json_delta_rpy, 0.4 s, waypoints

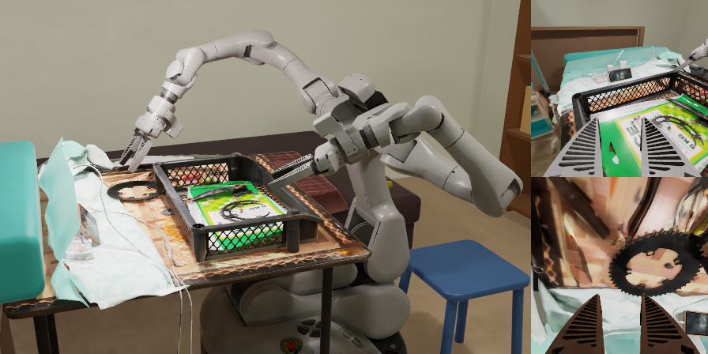R 647 -298 74, 60 14 -79, -24 97 0, 68. L 351 258 178, 80 -38 -47, -43 -90 0, 68. Camera 879 1625 720, -32 -88 -34, -94 34 0

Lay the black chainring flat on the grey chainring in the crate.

{"right": {"position": {"x": 0.2, "y": 0.1, "z": -44.5}, "rotation": {"roll": 0.5, "pitch": 0.0, "yaw": 0.0}, "grip": 0.52}, "left": {"position": {"x": 0.0, "y": 0.1, "z": -0.1}, "rotation": {"roll": -0.1, "pitch": 0.0, "yaw": 0.0}, "grip": 0.58}}
